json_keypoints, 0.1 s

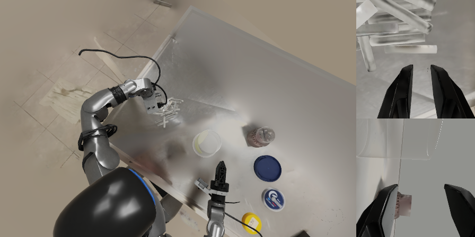R 284 -112 100, 78 63 -3, -4 10 99, 49. L 261 303 23, 4 10 -99, -89 45 1, 19. Camera 167 -4 746, 17 20 -96, 75 -66 0
{"right": {"points": [190.8, -187.1, 103.2, 285.9, -115.4, 65.9, 282.9, -108.7, 134.2]}, "left": {"points": [256.5, 291.4, 142.6, 243.7, 311.8, 23.4, 278.2, 294.5, 23.0]}}

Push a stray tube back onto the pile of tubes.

{"right": {"points": [190.9, -187.3, 103.4, 286.0, -115.7, 65.4, 282.9, -108.8, 134.9]}, "left": {"points": [258.7, 294.7, 170.4, 246.1, 314.4, 51.2, 280.4, 297.3, 50.9]}}
